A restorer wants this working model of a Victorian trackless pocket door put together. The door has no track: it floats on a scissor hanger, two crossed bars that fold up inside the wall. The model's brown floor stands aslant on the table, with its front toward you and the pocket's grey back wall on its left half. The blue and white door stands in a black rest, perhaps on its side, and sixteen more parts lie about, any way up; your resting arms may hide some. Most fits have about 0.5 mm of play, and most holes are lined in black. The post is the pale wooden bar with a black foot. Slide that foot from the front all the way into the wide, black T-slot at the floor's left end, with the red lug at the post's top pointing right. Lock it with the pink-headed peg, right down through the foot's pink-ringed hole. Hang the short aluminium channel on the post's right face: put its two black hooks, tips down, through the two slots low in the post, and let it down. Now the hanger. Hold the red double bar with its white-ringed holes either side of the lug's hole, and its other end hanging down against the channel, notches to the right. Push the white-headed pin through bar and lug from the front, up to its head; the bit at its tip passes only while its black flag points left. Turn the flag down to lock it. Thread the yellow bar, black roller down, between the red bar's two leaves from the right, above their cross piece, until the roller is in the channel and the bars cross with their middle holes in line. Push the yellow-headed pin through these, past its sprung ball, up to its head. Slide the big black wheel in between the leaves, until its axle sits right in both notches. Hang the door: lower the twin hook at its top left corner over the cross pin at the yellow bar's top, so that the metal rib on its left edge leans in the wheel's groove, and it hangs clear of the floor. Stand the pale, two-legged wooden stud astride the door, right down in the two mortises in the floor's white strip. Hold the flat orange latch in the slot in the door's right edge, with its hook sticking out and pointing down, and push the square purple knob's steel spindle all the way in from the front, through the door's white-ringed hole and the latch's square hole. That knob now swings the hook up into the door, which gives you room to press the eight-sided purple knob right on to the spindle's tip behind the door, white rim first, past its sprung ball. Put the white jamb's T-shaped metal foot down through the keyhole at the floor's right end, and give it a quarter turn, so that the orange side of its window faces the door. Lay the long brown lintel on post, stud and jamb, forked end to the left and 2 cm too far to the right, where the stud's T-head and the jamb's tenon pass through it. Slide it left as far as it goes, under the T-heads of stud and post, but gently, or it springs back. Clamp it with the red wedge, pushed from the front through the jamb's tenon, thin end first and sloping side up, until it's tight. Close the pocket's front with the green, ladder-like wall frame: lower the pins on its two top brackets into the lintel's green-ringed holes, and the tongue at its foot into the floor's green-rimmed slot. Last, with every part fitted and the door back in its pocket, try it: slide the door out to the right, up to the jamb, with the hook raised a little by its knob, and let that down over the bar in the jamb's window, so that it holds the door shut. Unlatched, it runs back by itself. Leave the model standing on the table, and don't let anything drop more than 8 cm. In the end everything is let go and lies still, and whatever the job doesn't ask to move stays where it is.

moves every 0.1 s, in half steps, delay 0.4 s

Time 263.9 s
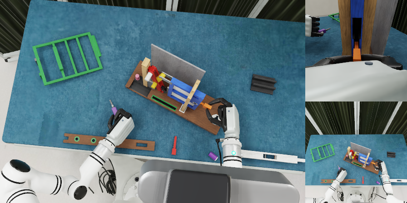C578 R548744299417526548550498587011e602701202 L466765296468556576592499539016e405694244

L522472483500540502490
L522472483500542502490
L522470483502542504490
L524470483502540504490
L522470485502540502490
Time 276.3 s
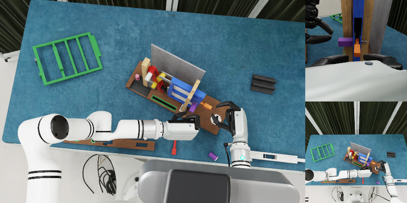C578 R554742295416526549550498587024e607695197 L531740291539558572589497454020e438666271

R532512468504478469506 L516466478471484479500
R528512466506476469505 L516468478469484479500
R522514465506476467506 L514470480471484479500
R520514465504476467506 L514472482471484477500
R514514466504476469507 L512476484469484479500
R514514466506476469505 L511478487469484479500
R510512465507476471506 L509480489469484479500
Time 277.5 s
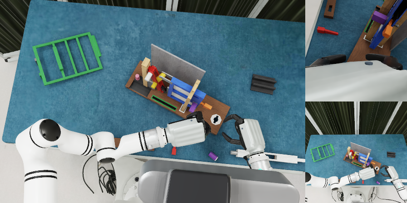C578 R562746279425562521506474596034e614679194 L537728283545574550588453492020e431675268

R506516465508478469507 L492502501466488488500
R504516465509478471506 L490506501464488486500
R504520465509478471507 L486510504464488486505
R504520467509478471506 L486512504464488488505
R503524471506478469506 L486514504467488490500
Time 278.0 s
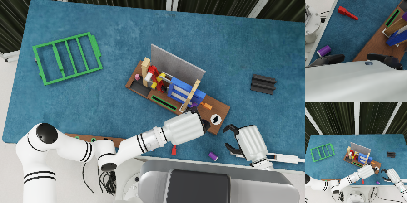C578 R563749270440579513479468592039e615674195 L536727282551580532580443517020e428680265

R501526474504480469505 L486516504467490490500
R495528476504480469500 L484518504464490488500
R491528477502480470500 L483518506465488490500
R487530479500478470500 L483520506465488490500
R486530482500478468500 L486518502465490490500
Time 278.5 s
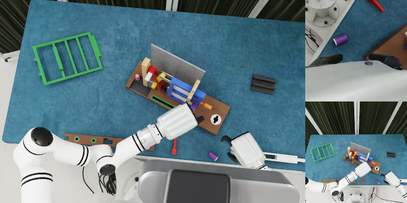C578 R564755263462592510454472584044e616672195 L533730283557581511571444543022e424684263

R482532484500480468500 L484520502467488490500
R478532484500480470500 L484520502467488490500
R474532487499480472500 L486520502465488490500
R470532487499480472500 L488518501465488490500
R479520492498490484500 L488518499465488490500
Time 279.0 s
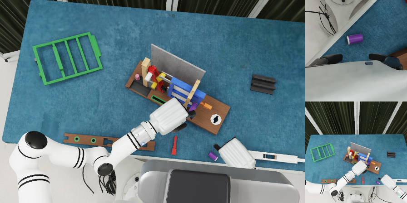C578 R561763258489599508432487573045e616671196 L528734284565576493561455565022e420686260

R489508495 L486518498466486488500
L488518497466486488500
L490518497465488490500
L492516497465488490500
L490516497466486488500
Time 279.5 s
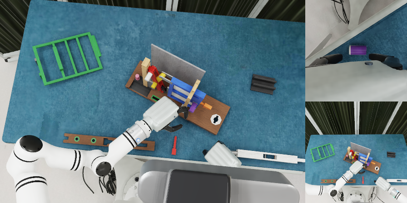C578 R557768256506600507423500564045e616672196 L525739285573565478549473583022e417688258

L490514497466486488500
L491514495464486488500
L494512497466486488500
L494514497467486490500
L495512493466486488500
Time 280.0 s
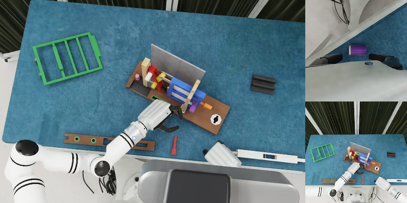C578 R557768256506600507423500564045e616672196 L522743284582549470537496593022e414690255

L497510492466486488500
L497512494466486488505
L497510494464486488505
L497506494479490492500
L500500498494496499500
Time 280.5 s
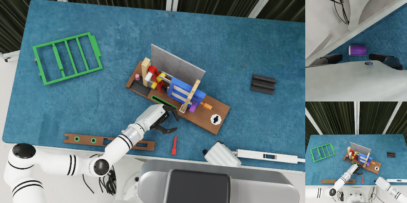C578 R557768256506600507423500564045e616672196 L520746283590531469526521594022e413692253

hold
hold
hold
hold
hold
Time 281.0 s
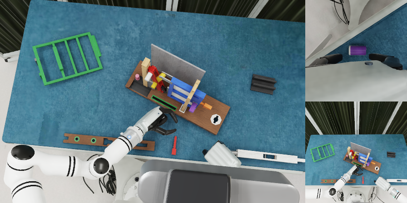C578 R557768256506600507423500564045e616672196 L520747282593521471521534592024e412692252

hold
L500504498487494493500
L497506494473488489500
L497510490466486488500
L499506492466486488500
L499506492466486488500
L501504492464486488500
L501506492464484488500
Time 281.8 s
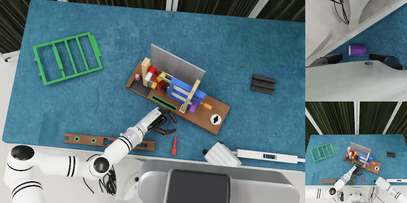C578 R557768256506600507423500564045e616672196 L520748281596512475517546587024e412693252

L503504494466484488500
L505502491466484488500
L505500491466484488500
L507500491466486488500
L507500491466486488500
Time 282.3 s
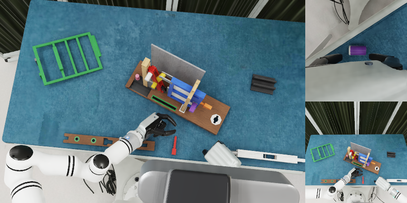C578 R557768256506600507423500564045e616672196 L519750280599496488512568572024e412692252

L507500493466484488500
L507498495466484488500
L510496497469484490500
L510496497469482490500
L510496501467482492500
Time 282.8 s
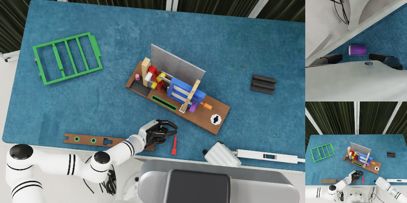C578 R557768256506600507423500564045e616672196 L520750278599485505511586550024e412692253

L512496501467482492500
L513492507469480494500
L513492511469478496500
L516490516470476500500
L518490520472474503500
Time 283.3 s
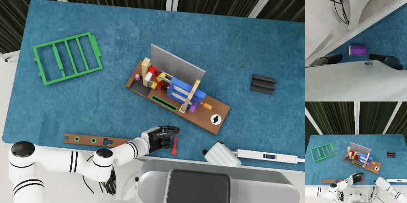C578 R557768256506600507423500564045e616672196 L523749279595481526513596526024e415690255

L519490528481472506500
L517492528487474508500
L513494525491480507500
L510496519495486507500
L508498517497488506500
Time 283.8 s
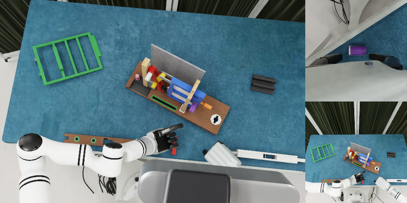C578 R557768256506600507423500564045e616672196 L526746284586490551509600505024e423688260

L508498513498488504500
L506498513498490504500
L507498511500492504500
L506498513500490504500
L507498509498492504500
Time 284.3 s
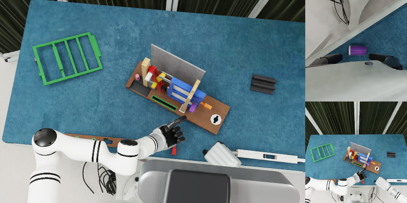C578 R557768256506600507423500564045e616672196 L529745289578497563503600501024e432687263

L503498508e515486508
Le507490505
hold
hold
hold
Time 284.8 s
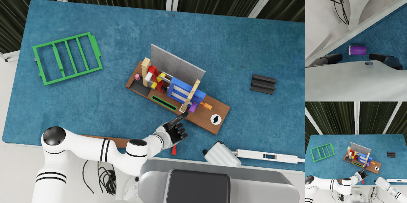C578 R557768256506600507423500564045e616672196 L530744292574500568500600500025e437687264

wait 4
R502512500 L509502505
R502522502 L513502511
R502524502 L517498510
R498516502502500502500 L513498507
R498514500 L511498507
R500514500 L511498507
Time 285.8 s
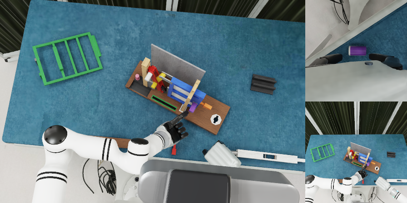C578 R557771256506600507423500564045e615674196 L531745293573500568499600500025e438685265

R502514500 L513496507
R502512502 L511496505e511484507
R500508502500500500491 L509496505500500498493e509484507
R500506500500500500491 L505498505502500500493
R500504500500498500493 L502500504502500500494
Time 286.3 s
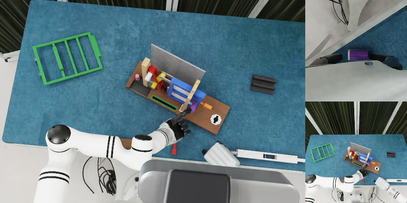C578 R557774256505600507423499564045e614677197 L533745295573500568499600500025e441685265

L502500502
R500500502502500500465 L502500500500500500481
R500500500502500500467 L502500500500500500483
R500500500500500500475 L502498500500500500489
R502500500500500500475 L502498500500500500489
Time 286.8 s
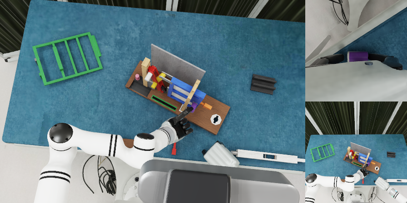C578 R557776256505600507423499564038e614679197 L534745296573500568500600501021e442683266

R502500500500500500475 L502498500500500500489
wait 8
R498494504500484500490 L498500500495500491490
R497486506500468500490 L498500500490500481490
R499486512502460498490 L496500500487500477490
R501494510502458498490 L496502500487500477490
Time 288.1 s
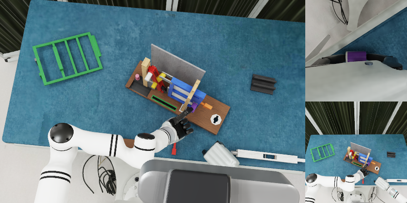C578 R557776256505600508423499564032e614678200 L534745296573500568500600501016e441684266

R501500510502458498490 L496502500487500477490
R499500510502458498490 L494502501487498477490
R493500509502458500490 L496502502485498478490
R493502507502460500490 L498502500485500478490
R493508505502462500490 L496500502487498477490
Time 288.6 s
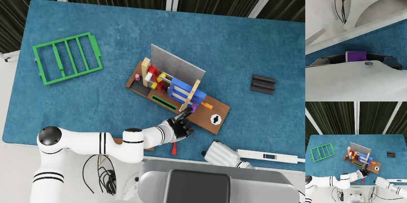C578 R558774258502600507407499538032e612673215 L535745296573493567518598491016e433687263

R493512505500466500490 L496502500487498477490
R492510503500480500490 L496502500485498478490
R492504499500492502490 L496502502485498478490
R496500496500498502514 L496502502485496478490
L495502505481494478490
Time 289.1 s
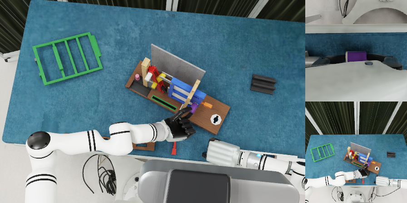C578 R558775260501600508400500506032e606674227 L535745296572486568536591481016e426690260

R498500498500500500515 L496502502481496476490
R498500498500500500506 L498502502481496476490
R498498498500500500514 L498504498479496476490
R498496500500500500513 L500500498481498476490
R498486500498510502508 L498500498484498480490
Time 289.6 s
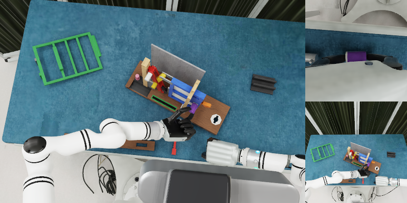C578 R557775260500600509400500502034e604676229 L534744296569479569552581472016e423695255

R500480498498516502500 L500500498488498485490
R502478498498516502500 L500500498493498489490e504504498
R502482500498514500500 L500500500493500491490e500498504
R500484502500512500500 L498502500493500493490
R502492502500508500500
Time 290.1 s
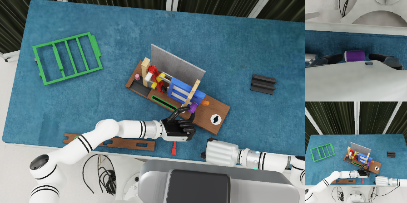C578 R556773260499600508400499507044e606674228 L534745296565476572565567464016e425706246

R502494502498518502500
R500494500496532504500
R500496498495538505500 Le493488513
R500500500495538505500 Le494486515
R500502502495538505496
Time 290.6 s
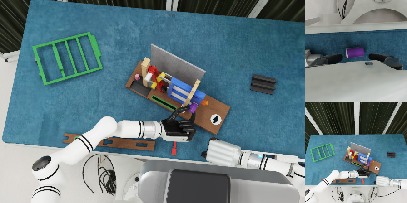C578 R556770260499600507402498518044e609670224 L534745296563475573568562462016e426706245

R500502500495538505500
R500502500495538505500
R500502498493538507500
R498502498493540507500
R494502499495538507500 Le497488512
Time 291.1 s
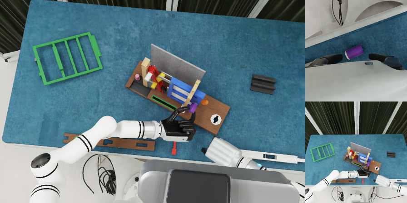C578 R556769260497600504413496549044e613670213 L534745296563475574569562462016e425705247

R492502497493538509500 Le495488513
R494502497493540509500
R494500497493540509500
R492500497493540509500
R492500499493538511495
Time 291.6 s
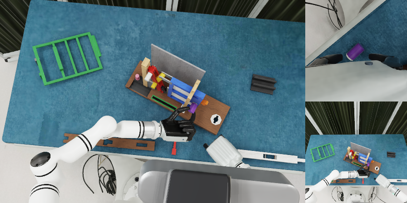C578 R557770260495600502433495574044e614676198 L534745296563475573569562462016e425704248

R490500499493540513495
R492500501495540509500
R490500501495540511500 Le497490510
R490500499495538511500 Le497488512
R492500499495538509500
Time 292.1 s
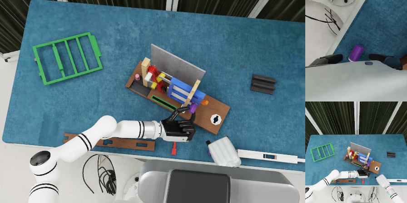C578 R557770260492600500460497592042e610686183 L534745296563475573569562462016e425703249

R492500501495538509496
R492500501495540509500
R492500501497524506500
R490498499499508506500
hold
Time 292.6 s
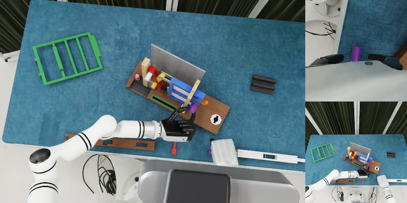C578 R556770260487599500492499600039e602697178 L534745296563475573569562462016e424702250

hold
hold
hold
R500510500
R500520498500498500500
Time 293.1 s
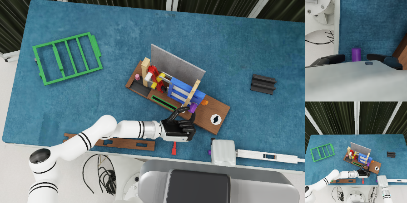C578 R555770260484599500503500600036e597703177 L534745296563475573569562462016e424702250

R502522498
R498514500
R498512500
R494512501502498500500
R494514501
R496512500500498500491
R496508500500498500491
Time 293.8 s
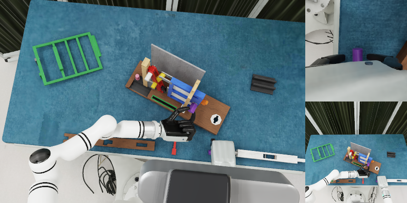C578 R556774260484599500502500600036e597703177 L534745296563475573569562462016e424702250

R496504502500500500493
R496502502
R498502502500500500481
R500500502500500500483
R498500502500500500490
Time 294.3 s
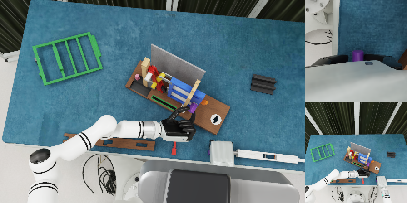C578 R555777260485599500501500600024e596704177 L534745296563475573569562462016e424702250

R498500500500500500490
R498500500500498500490
hold
hold
hold
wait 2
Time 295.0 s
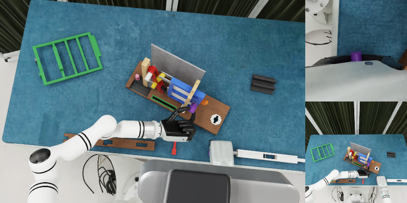C578 R555777260485599500501500600017e596704177 L534745296563475573569562462016e424702250

hold
hold
R500486500
R500470500
R502462502
R504462502
R504478502
R502492500
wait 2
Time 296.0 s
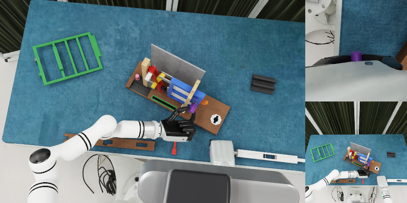C578 R555770260484599500500500600017e598702177 L534745296563475573569562462016e424702250

hold
R524490517499508506490
R546482535498512514490
R560474545498514516490
R540484530497508510490
R536482532495510513490
R539478540494514521490
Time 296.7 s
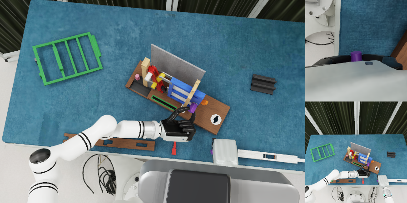C578 R559768263479598500505501600017e601699179 L534745296563475573569562462016e424702250

R541476541496514517490
R537476538492516517490
R535472542489520523490
R536468546489524523490
R527470541489524523490
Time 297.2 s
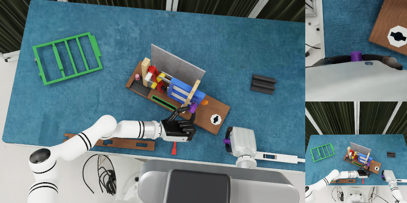C578 R570763272465594499516507599017e609689187 L534745296563475573569562462016e424702250

R516472532489526523490
R513474529486526522490
R507476521486528522490
R506476519486528520490
R501482512484528520490
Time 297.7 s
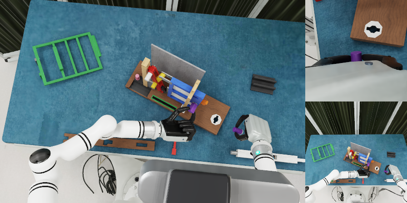C578 R576756281445584499533522592017e614677198 L534745296563475573569562462016e424702250

R499484512486528520490
R497488506486528520490
R495490505484528520490
R495494505484528520490
R495496507484528520490
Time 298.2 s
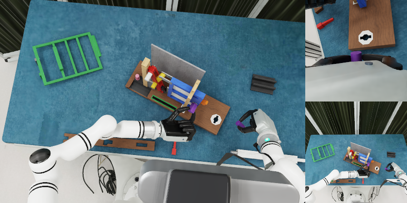C578 R577752285431572504548541578017e615669207 L534745296563475573569562462016e424702250

R493498507484528522490
R491498509487528524490
R491498511487528524490
R488500514485526524490
R484498518485524526490
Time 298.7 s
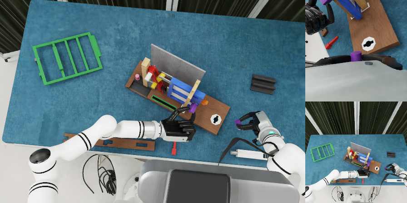C578 R575750285421560513555560558017e614666213 L534745296563475573569562462016e424702250

R480498522487524528490
R479496527487526528490
R477496527485524528490
R473494531485522528490
R472494534487524528490
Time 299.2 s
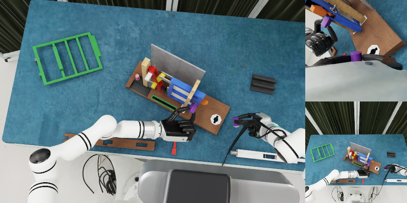C578 R573750289414545526551578537017e612666218 L534745296563475573569562462016e424702250

R468492536487522530490
R468490536487522530490
R466490538485522530490
R464490538485522530490
R462490537487520528490
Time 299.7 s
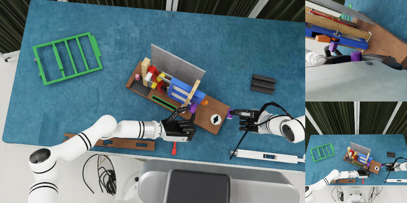C578 R568749297412528539536592517017e608671224 L534745296563475573569562462016e424702250

R465492530489516523490
R471494524490512519490
R481498512495506513490
R483498510497506510490
R485498512495508511490
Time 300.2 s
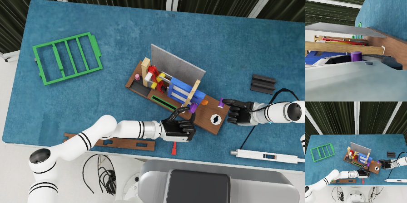C578 R560746306416513553516599501017e603675232 L534745296563475573569562462016e424702250

R484496514495506511490
R485496512495504509490
R485498510495506509490
R485498510495506509490
R485498510497506508490
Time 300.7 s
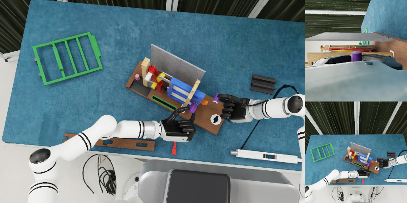C578 R557745309418507557507600497017e599677236 L534745296563475573569562462016e424702250

R489498505
R494500503
hold
hold
R496500500
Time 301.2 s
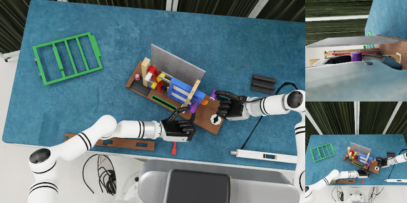C578 R555745311421504561501600494017e597678238 L534745296563475573569562462016e424702250

R496500500
hold
hold
hold
hold
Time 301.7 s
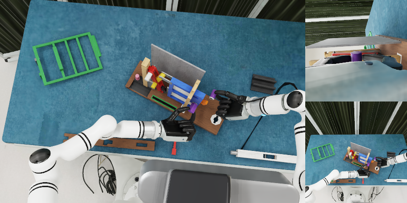C578 R555745312421504561500600494017e596678239 L534745296563475573569562462016e424702250

R489500505
R477500509
R471500513498500498490
R473500513
R473502513
R479504511
R487502508
R491502505
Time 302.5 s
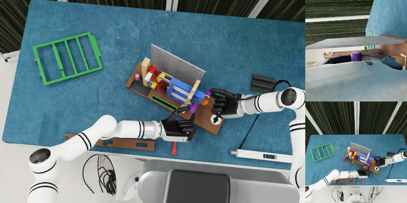C578 R549744314421505561500600493017e594678241 L534745296563475573569562462016e424702250

R491502505
R494502503
hold
R500502498
R499502494
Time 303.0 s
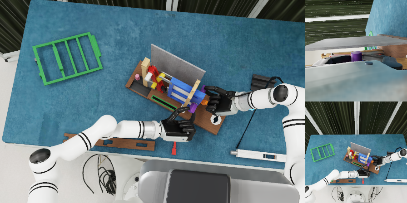C578 R545745316421505561501600492017e592678243 L534745296563475573569562462016e424702250

R499502492
R501502492
R501500494
R501500492
R501500494
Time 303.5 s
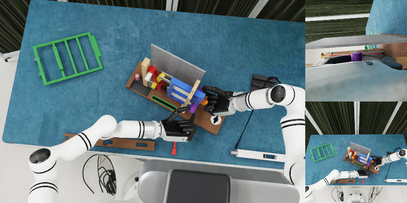C578 R544745315421505561500600492017e592678242 L534745296563475573569562462016e424702250

R502502496
hold
R504502500
R504502500
R504502500
